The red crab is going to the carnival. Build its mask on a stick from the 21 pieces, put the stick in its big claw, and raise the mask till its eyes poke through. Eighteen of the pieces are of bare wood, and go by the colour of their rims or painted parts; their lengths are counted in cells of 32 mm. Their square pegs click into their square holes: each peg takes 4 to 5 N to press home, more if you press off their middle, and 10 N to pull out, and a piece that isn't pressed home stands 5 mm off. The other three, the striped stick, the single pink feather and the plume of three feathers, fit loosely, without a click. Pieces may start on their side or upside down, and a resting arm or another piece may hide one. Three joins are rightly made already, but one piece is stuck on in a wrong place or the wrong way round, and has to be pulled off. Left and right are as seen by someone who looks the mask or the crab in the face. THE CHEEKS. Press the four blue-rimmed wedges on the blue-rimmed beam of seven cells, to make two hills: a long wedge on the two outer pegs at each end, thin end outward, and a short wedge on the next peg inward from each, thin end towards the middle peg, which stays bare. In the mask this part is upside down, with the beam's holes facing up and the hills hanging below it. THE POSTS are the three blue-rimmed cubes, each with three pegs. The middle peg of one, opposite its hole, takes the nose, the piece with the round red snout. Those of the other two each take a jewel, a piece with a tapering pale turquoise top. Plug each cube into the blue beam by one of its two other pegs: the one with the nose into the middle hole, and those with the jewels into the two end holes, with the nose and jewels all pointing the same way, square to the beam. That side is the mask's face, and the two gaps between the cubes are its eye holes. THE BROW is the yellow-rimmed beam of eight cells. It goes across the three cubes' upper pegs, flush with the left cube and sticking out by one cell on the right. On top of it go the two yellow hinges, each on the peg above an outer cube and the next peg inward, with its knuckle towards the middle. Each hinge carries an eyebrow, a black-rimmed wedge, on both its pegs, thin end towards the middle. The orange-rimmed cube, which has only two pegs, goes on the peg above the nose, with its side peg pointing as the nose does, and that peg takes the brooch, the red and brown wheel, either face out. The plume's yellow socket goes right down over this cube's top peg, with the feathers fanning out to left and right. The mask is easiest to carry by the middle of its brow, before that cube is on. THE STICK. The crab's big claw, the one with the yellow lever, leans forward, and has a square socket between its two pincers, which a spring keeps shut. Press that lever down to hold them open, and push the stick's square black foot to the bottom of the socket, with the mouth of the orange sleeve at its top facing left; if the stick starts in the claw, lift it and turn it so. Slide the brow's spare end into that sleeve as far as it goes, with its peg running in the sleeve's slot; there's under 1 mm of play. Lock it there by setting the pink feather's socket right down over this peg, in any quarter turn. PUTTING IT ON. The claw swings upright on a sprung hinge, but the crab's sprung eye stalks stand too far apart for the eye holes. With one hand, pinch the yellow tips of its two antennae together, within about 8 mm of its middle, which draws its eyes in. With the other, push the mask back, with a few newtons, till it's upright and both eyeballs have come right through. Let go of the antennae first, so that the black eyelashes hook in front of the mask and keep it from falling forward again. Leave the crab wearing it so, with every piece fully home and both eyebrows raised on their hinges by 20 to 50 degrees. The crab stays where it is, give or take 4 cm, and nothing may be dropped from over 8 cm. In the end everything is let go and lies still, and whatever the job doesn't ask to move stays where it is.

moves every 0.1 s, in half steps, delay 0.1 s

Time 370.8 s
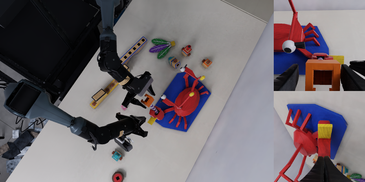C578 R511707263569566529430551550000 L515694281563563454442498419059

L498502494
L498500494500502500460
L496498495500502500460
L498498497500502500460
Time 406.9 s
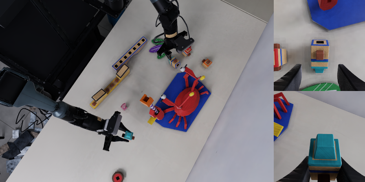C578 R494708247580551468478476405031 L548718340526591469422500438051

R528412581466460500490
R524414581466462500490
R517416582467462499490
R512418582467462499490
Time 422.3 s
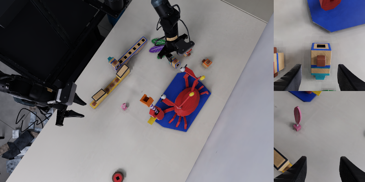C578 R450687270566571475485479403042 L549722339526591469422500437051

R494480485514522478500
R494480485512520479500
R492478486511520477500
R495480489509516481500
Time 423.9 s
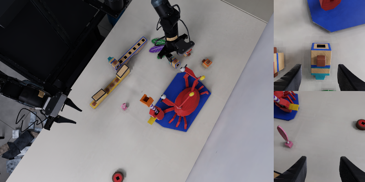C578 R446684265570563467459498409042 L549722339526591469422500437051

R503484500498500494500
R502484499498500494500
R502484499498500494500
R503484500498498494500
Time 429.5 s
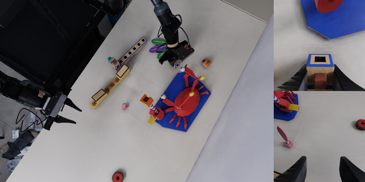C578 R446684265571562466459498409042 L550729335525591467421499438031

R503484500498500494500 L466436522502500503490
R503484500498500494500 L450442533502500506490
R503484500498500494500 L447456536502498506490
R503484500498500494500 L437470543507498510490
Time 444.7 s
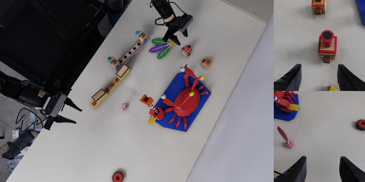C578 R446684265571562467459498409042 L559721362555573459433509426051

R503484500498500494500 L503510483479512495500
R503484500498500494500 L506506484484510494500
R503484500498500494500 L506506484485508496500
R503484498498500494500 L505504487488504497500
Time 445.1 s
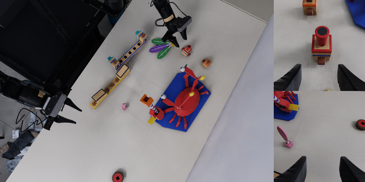C578 R446684265571562466459498409042 L559725360553568448429502430051

R502484499498500494500 L508502487490502497500
R503484500498498494500 L511502487493502497500
R503484500498500494500 L512502489
R503484500498500494500 L513496491
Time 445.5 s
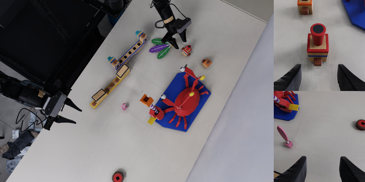C578 R446684265571562467459498409042 L559728358551567445427499432051

R503484500498500494500 L516490491496498495500
R503484500498500494500 L516486491495498494500
R503484500498498494500 L513486491495500494500
R503484500498500494500 L511486492495500496500
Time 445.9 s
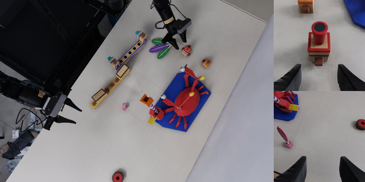C578 R446684265571562466458498409042 L560728359551566446427500431051

R503484500496498495500 L510486490495500496500
R503484500498500494500 L510486490
R503484498498500494500 L509486491
R503484498498500494500 L509486491
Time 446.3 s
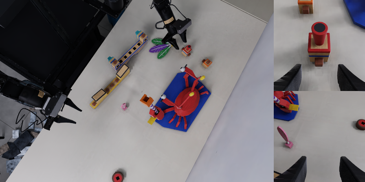C578 R446684265571562467458498409042 L560728358551566446427500431051

R503484500498498494500 L510486490
R503484500498498494500 L510486490
R503484500498500494500 L509486491
R503484500498500494500 L509488491
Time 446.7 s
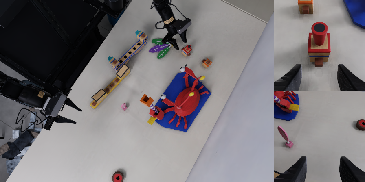C578 R446684265571562467459498409042 L560728358551566446427500431051

R504484499498500494500 L509488491
R504484499496500495500 L509488491
R503484500496500495500 L509486491
R502484499498500494500 L509486491
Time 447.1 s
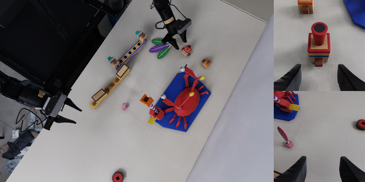C578 R446684265571562467459498409042 L560728358551566445427500432051

R503484498498500494500 L509488491
R503484500496498495500 L507490493
R503484500498500494500 L507490493
R503484500498500494500 L507490493
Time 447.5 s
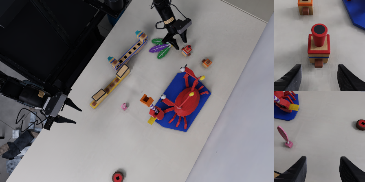C578 R446684265571562467459498409042 L560728358552566445427500432051

R503484498498500494500 L501478502
R503484498498500494500 L493468510
R503484500498500494500 L496474505
R503484500498500494500 L500490503
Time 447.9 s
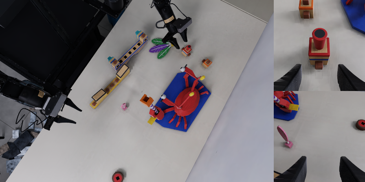C578 R446684265571562467459498409042 L560725358552564444427500432051

R503484500498500494500 L506504498
R503484500498500494500 L508506494
R503484500498498494500 L510506493
R503484500498498494500 L511504495
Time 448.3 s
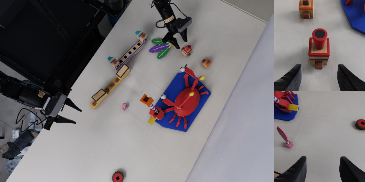C578 R446684265571562466458498409042 L560726358552565444427499431051

R503484500496498495500 L506500495
R503484500498500494500 L504498495
R503484500498500494500 L504496495
R503484498498500494500 L504496495
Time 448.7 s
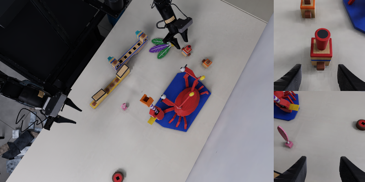C578 R446684265571562467459498409042 L561727358552565445428499431051

R504484499498500494500 L503496493
R503484500498500494500 L503496493
R503484500498500494500 L501496494
R503484500498500494500 L502496496
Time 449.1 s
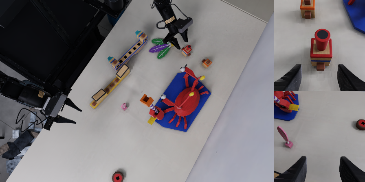C578 R446684265571562467459498409042 L561727358552565445428499431051

R503484500496500495500 L502496496
R504484499496500495500 L502496496
R503484498498500494500 L502496496
R502484499498500494500 L502496496
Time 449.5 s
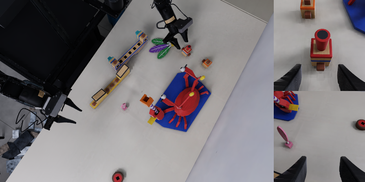C578 R446684265570562466458498409042 L561727358552565445428499431051

R503484500498498494500 L502496496
R503484500498498494500 L500498497
R503484500498500494500
R504484499498500494500
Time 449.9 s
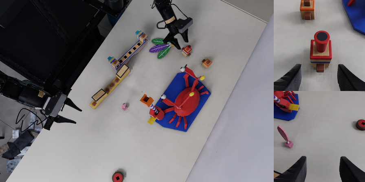C578 R446684265571562467459498409042 L561726358553564444428500431051

R503484498498500494500
R502484499498500494500
R503484500496498495500
R503484500498500494500
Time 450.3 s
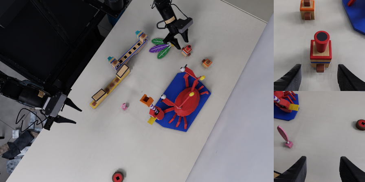C578 R446684265571562467459498409042 L561726358553564444428500431051

R503484500498500494500
R503484500498500494500 L504506495
R504484499498500494500 L509510489
R503484500498500494500 L514516482499500498500
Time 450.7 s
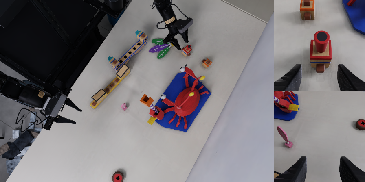C578 R446684265571562466458498409042 L562727357553565445428500431051

R503484500498500494500 L516518481
R503484500498500494500 L516518481
R503484500496498495500 L512512486
R503484498496498495500 L511508487
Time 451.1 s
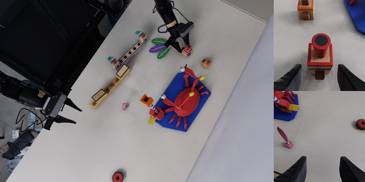C578 R446684265571562466458498409042 L564730354553564445428500431051

R503484498496498495500 L509508489
R503484500498500494500 L511510487
R503484500498500494500 L509508489
R503484500498500494500 L509506491
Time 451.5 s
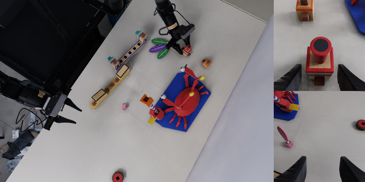C578 R446684265571562466459498409042 L565732353553564445428500431051

R503484500498500494500 L507506493
R503484500498500494500 L505504494
R503484500498500494500 L502502496
R504484499498500494500 L503498498499500498460
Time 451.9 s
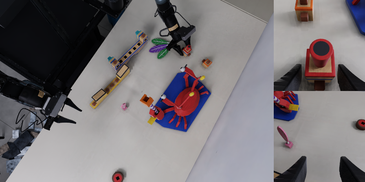C578 R446684265571562467458498409042 L566733352553564445428500431051

R503484500496500495500 L502498499499500498460
R502484499496498495500 L502498499499500498464
R503484498498500494500 L500500497497500500470
R503484498496498495500 L500500497497500500470
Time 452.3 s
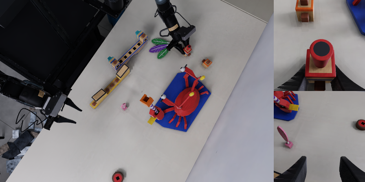C578 R446684265571562466459498409042 L566733352553564445428500431031

R503484500498500494500 L500498497498500501470
R503484500498500494500
R503484500498500494500
R502484499498500494500
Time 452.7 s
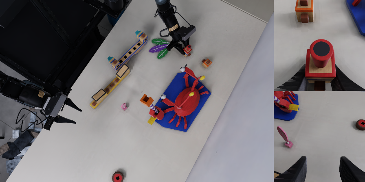C578 R446684265571562466459498409042 L566733352553564444428500431031

R503484498498500494500
R503484500498500494500
R503484500498500494500
R503484500498500494500
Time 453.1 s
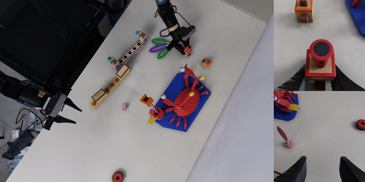C578 R446684265571562466459498409042 L566733352553564444428500431031

R503484500498498494500
R503484500498498494500
R503484500498498494500
R503484500498500494500
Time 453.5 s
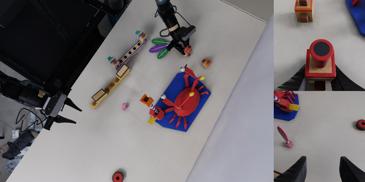C578 R446684265571562467459498409042 L566733352553564444428500431031

R504484499498500494500
R504484499498500494500
R502484499498500494500
R503484500498500494500
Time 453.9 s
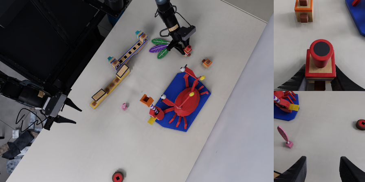C578 R446684265571562467459498409042 L566733352553564444428500431031

R503484500498500494500
R503484500498500494500 L500496500
R504484499498500494500 L498488501
R504484499496500495500 L498478501
R503484500496500495500 L496462498500502497490
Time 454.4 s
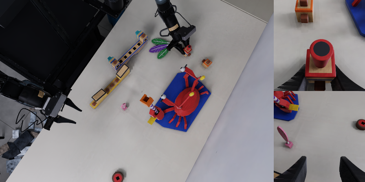C578 R446684265571562467458498409042 L566731352553564444428500431031

R502484499498500494500 L490452497502504496490
R503484498498500494500 L474450491507512493490
R503484500496498495500 L460452485513520491490
R503484500498498494500 L440462482519528486490
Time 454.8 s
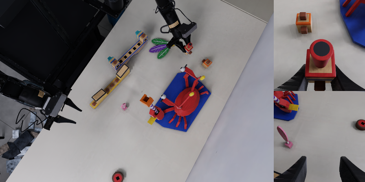C578 R446684265571562466459498409042 L564722350553563443424505435031

R503484500498500494500 L427470481523530484490
R503484500498500494500 L422476484526532481490
R503484500498500494500 L422478487526534479490
R503484500498500494500 L425478492526534479490
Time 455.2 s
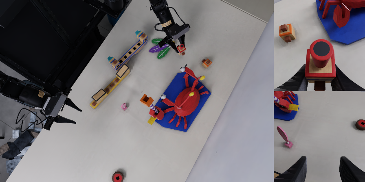C578 R446684265571562466458498409042 L554716347550564442416519449031

R503484500498500494500 L425480495524536478490
R503484500498500494500 L427482501524536478490
R503484498498498494500 L426486504525536477490
R502484499498498494500 L427488505525536477490
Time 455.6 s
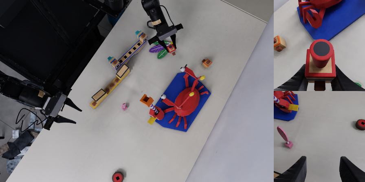C578 R446684265571562466458498409042 L541711345546565440411537472031

R503484500496498495500 L430490509524534475490
R504484502498500494500 L432492512524534475490
R503484498498500494500 L434494515526536474490
R503484498498500494500 L438496517524534475490
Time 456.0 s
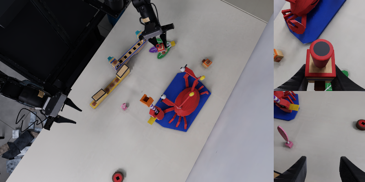C578 R446684265571562467459498409042 L531708346544566439414551493031

R503484500496498495500 L440498519524534475490
R503484500498500494500 L444500521523534474490
R503484500498500494500 L446502521523534474490
R504484499498500494500 L451504521526534474490
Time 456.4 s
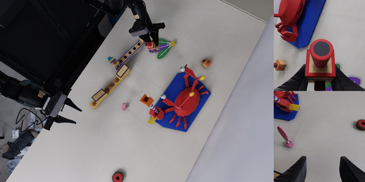C578 R446684265571562467459498409042 L522706348542566438423563515031

R503484500498500494500 L454506521526534474490
R503484500498500494500 L458508520526534474490
R504484499496500495500 L459512522525534477490
R503484498496500495500 L462512520525532477490
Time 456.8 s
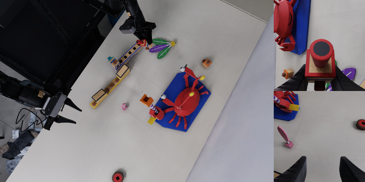C578 R446684265571562467459498409042 L513705350540568438441571539031

R502484499498500494500 L464514518527532476490
R503484500498500494500 L469514515527532476490
R503484500498498494500 L472514513527534476490
R503484500498500494500 L474514511529534475490
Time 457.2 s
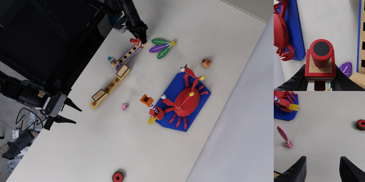C578 R446684265571562467459498409042 L509705351538570440457571556031

R503484500496500495500 L475514510529534475490
R503484500498500494500 L476514508527532476490
R503484498498500494500 L478510504526532474490
R503484500498498494500 L481508501526532474490
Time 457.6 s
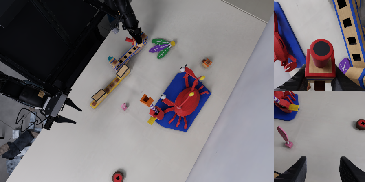C578 R446684265571562466459498409042 L504707352536573443480566572031

R503484500498500494500 L483508500526532474490
R503484500498500494500 L483508497527534473490
R503484498498500494500 L483510497529534472490
R503484498498500494500 L484510494529534472490
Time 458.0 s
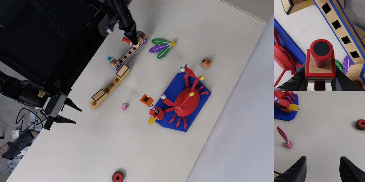C578 R446684265571562466458498409042 L500707352536575445506557582031

R503484500496498495500 L484510494529534472490
R503484500498500494500 L485510496529534472490
R503484500498500494500 L485508496529534472490
R503484500498500494500 L485508496528532470490
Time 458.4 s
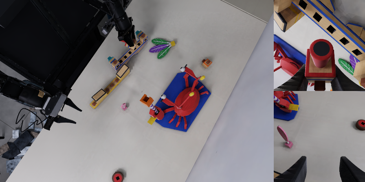C578 R446684265571562466459498409042 L497707350536577448526546585031

R503484500498500494500 L484506494528532470490
R503484500498500494500 L484506494528532470490
R503484500498498494500 L484504494529534469490
R503484498498498494500 L482504496528534467490
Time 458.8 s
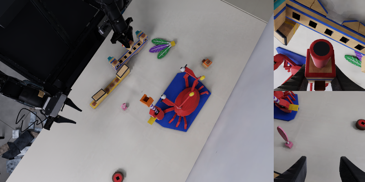C578 R446684265571562466458498409042 L493707349539578451547530583031

R503484500496498495500 L482502496527534469490
R503484500498500494500 L488506497523530471490
R504484499498500494500 L492510496523526474490
R503484498498500494500 L499518498518518480490
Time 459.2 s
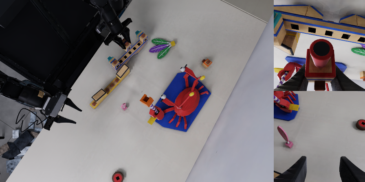C578 R446684265571562467459498409042 L490707348541578453564512576031

R503484500496500495500 L506520501512512486490
R503484500496500495500 L508522501507506490490
R503484500498500494500 L508522504507504493490
R503484498498500494500 L507526507506502495490
